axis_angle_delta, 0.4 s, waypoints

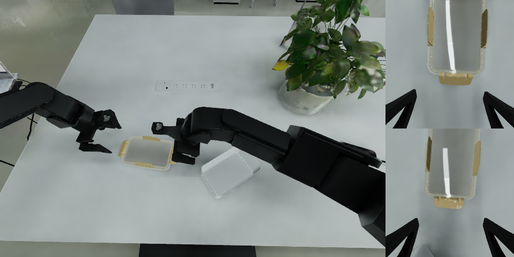R 435 73 89, 4 41 -91, 100 -6 1, 87. L 471 297 70, -4 -42 -91, -99 13 -1, 90. Base. Camera 221 27 593, 49 0 -87, 1 -100 0

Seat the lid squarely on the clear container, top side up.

right position: 0.1 0.4 -4.8; rotation: 0.00 0.14 -0.99 3.9; gripper: 8.8
left position: -0.5 -0.1 -2.0; rotation: -0.34 0.94 0.07 0.2; gripper: 9.0
base: 0.0 0.0 0.0
